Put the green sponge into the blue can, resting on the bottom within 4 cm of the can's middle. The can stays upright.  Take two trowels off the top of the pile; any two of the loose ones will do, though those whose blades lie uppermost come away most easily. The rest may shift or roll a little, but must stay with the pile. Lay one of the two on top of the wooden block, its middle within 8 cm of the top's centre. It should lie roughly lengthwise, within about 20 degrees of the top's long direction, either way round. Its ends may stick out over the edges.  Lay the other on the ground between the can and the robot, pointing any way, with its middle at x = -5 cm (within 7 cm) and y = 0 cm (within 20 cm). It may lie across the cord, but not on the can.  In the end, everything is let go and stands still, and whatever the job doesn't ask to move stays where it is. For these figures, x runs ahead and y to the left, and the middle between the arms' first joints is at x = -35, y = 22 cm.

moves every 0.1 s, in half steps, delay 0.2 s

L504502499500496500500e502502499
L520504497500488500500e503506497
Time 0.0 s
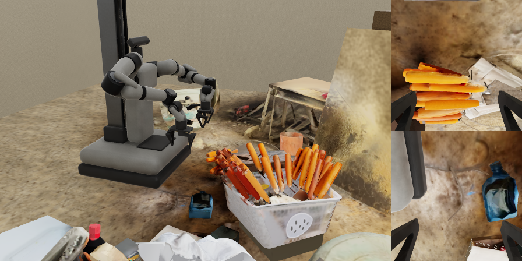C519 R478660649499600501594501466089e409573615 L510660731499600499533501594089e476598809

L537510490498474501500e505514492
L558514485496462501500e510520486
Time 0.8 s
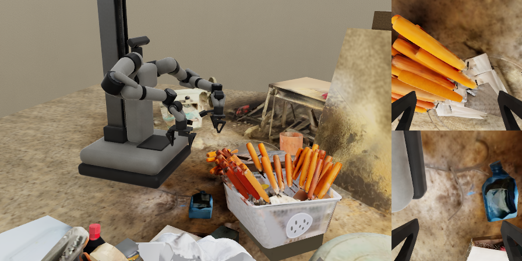C519 R478660649499600501594501466090e409573615 L530668727495600494480505598089e480605802

L572548486502436506500e527524452
L562548490506440504500e525520448
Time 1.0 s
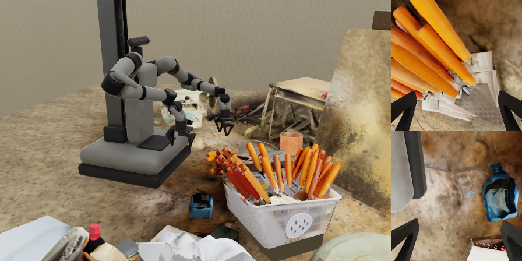C519 R478660649499600501594501466090e409573615 L538673726495600493458504590089e483608798

L554544491508446504500e527516447
L546538491510452503500e525512448
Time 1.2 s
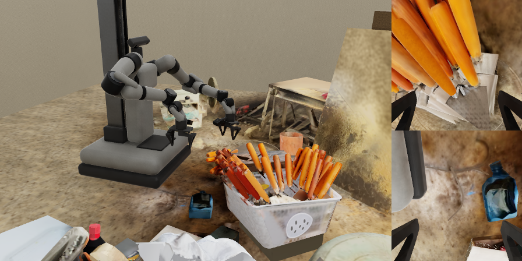C519 R478660649499600501594501466090e409573615 L545678725493600494438501578089e485610794

L538534494511456500500e522510451
L530528495511464500500e519506454
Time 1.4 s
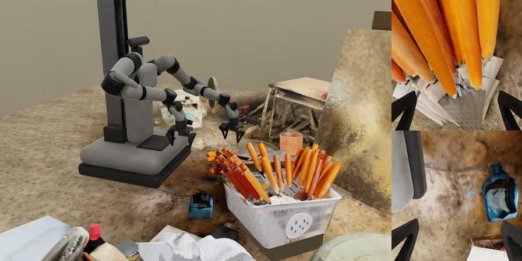C519 R478660649499600501594501466090e409573615 L549683725492600496424497565089e488612789

L522522496510472498500e516504462
L518512497507480497500e511500472
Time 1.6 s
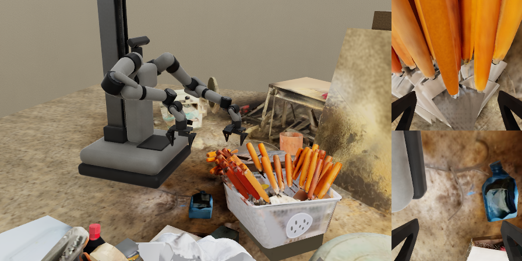C519 R478660649499600501594501466090e409573615 L552687725492600499415494552089e490613784

L511504496504488499500e508500482
L508500499e504500492
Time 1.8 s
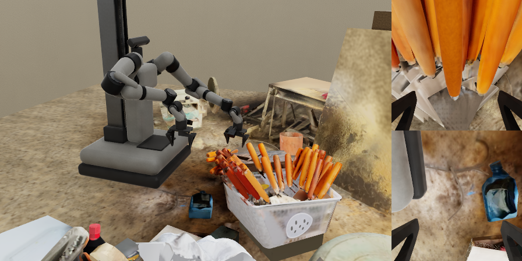C519 R478660649499600501594501466090e409573615 L554689725492600502410492544089e491613781

L504500500
L503502503
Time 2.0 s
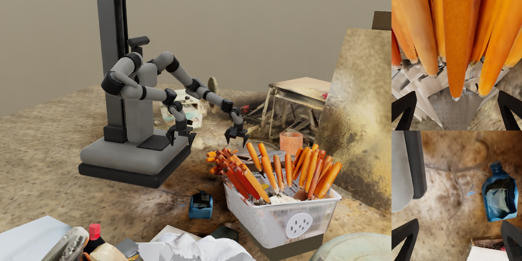C519 R478660649499600501594501466090e409573615 L555689724492600502409492540089e492613780

L503502503
L503500503
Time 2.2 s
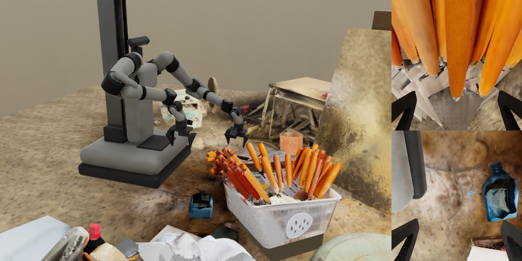C519 R478660649499600501594501466090e409573615 L555689724492600502409492540089e492613779

hold
hold
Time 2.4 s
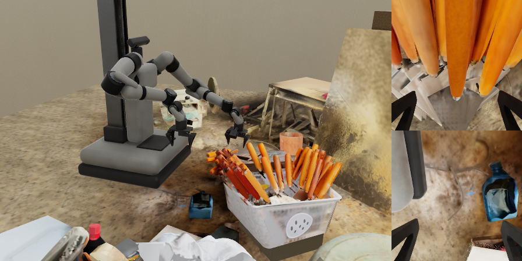C519 R478660649499600501594501466090e409573615 L555690725492600502409492540089e492613779

R504500499e500500500
R515500499500496496500e504502500
R527500498500490494500e506504500
R544500497498486490500e513506500
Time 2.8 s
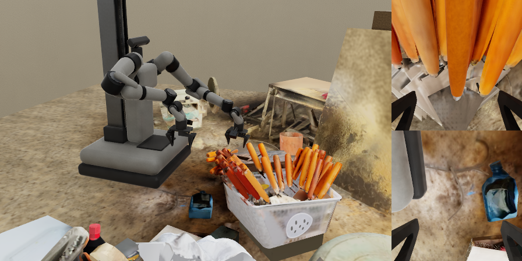C519 R478660649499600501594501466090e409573615 L555690725492600502409492540089e492613779

R560498495499482485500e519510499
R569496496498476484500e521510499
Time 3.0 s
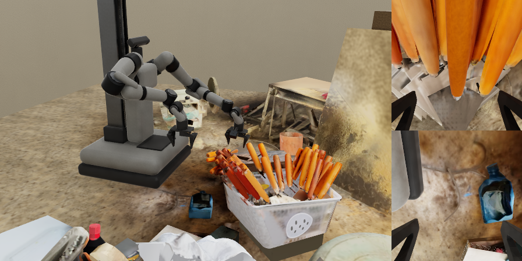C519 R481660648502600502595499470090e410573614 L555690725492600502409492540089e492613779

R580492496497472482500e525512499
R581492500497470482500e529514502
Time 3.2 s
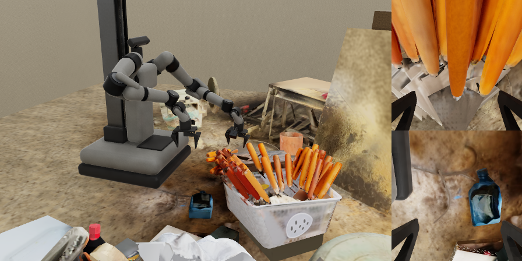C519 R487660648507600502597494477090e412574614 L555690725492600502409492540089e492613779

R585488500496466482500e533514503
R586488502494464483500e536514504
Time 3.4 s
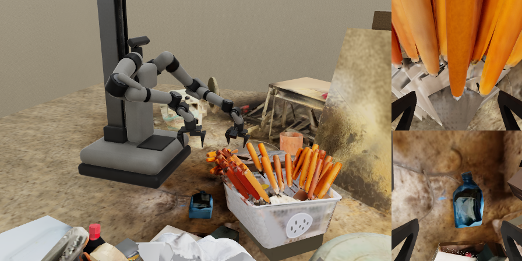C519 R495660648513599502598487487090e414575614 L555690725492600502409492540089e492613779

R585486505491462482500e536514506
R583484505490458485500e536516506
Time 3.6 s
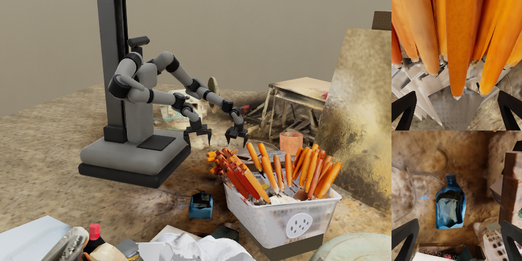C519 R503659648519598503598481500090e417577615 L555690725492600502409492540089e492613779

R579484505490456485500e539516507
R573486502489458487500e540514509
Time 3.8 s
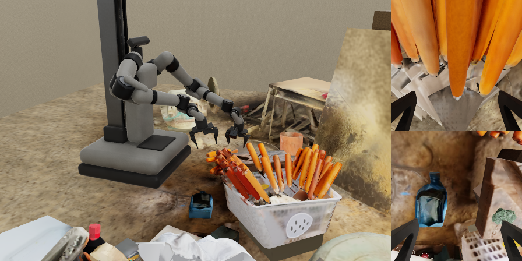C519 R512658648525597503596475514090e421578615 L555690725492600502409492540089e492613779

R563492504486458490500e540514511
R559492504485456493500e541514512
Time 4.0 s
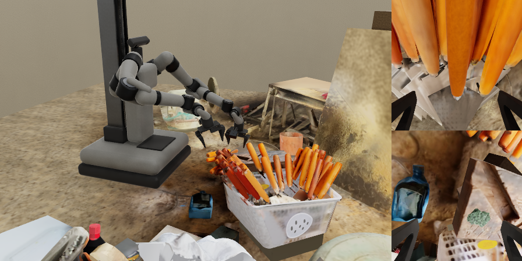C519 R519656648529596504591471530090e424580616 L555690725492600502409492540089e492613779

R554490501485456495500e541512512
R544496497482460498500e540512515
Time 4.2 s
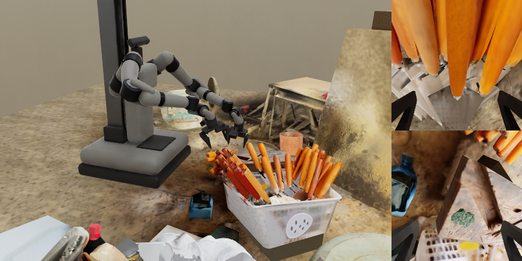C519 R525656649531595504584471545090e428581617 L555690725492600502409492540089e492613779

R534502494481462501500e538512516
R528504494482462504500e538510516
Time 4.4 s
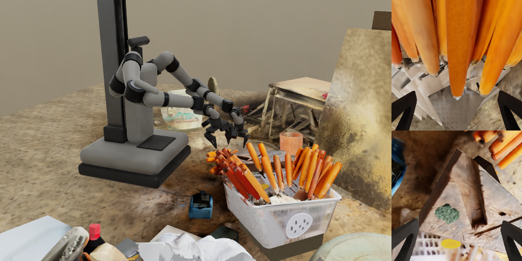C519 R530655649532595504576472559090e432583618 L555690725492600502409492540089e492613779

R521504488483464506500e537508518
R516504486483468506500e534508517
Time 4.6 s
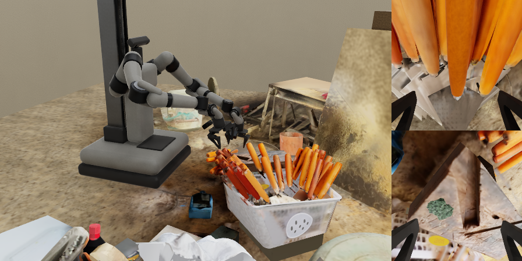C519 R533656648531595502567477571090e436584620 L555690725492600502409492540089e492613779

R510506486484470508500e532508516
R504508483485472510500e530506517
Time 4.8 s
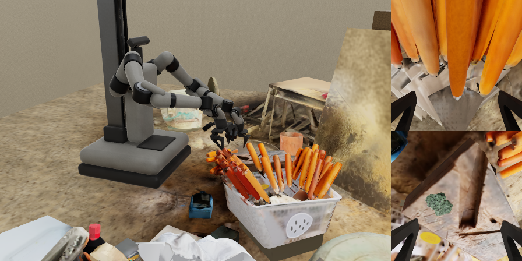C519 R535657647528596501557483580090e439585621 L555690725492600502409492540089e492613779

R500510483485474510500e528504517
R498508484486478509500e525504516
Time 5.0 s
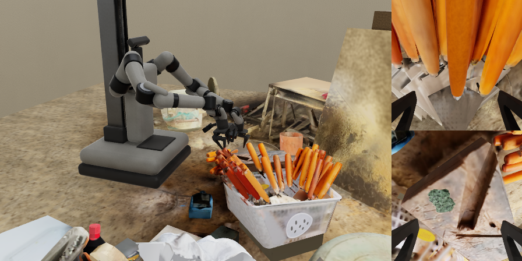C519 R535658645525597498549489587090e442586623 L555690725492600502409492540089e492613779

R497504486489482511500e523504515
R497502486491484510500e519502512
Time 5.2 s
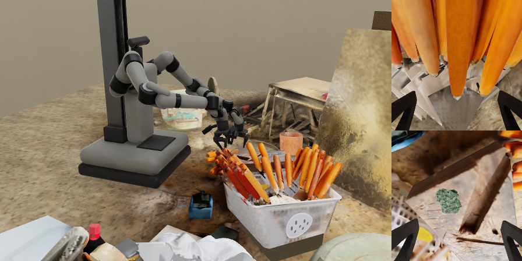C519 R534659644522598496541495591090e445586624 L555690725492600502409492540089e492613779

R498502488492488507500e515500512
R497502493495492504500e509500507
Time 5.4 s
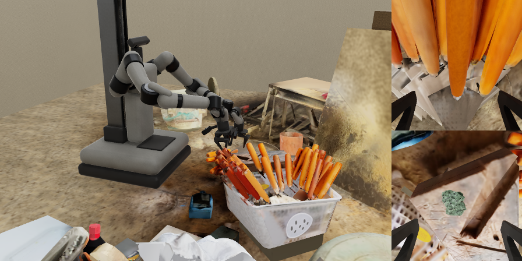C519 R534660642518598494535499594090e447587626 L555690725492600502409492540089e492613779

R500500496496494501500e506500504
R502496495e503498503
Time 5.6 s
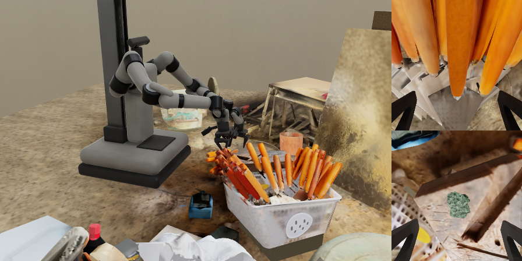C519 R533661641516598492532502595090e448587627 L555690725492600502409492540089e492613779

R504496499
R504496499
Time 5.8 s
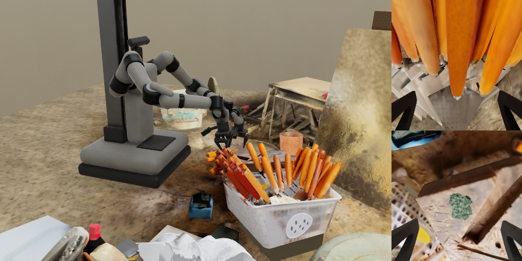C519 R533661641515598491530504595090e448587627 L555690725492600502409492540089e492613779

R502496499
hold
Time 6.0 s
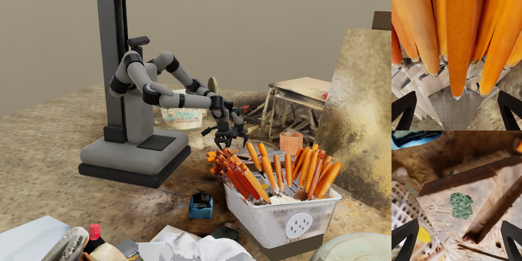C519 R533661641515598491530504595090e448587627 L555690725492600502409492540089e492613779

hold
hold
hold
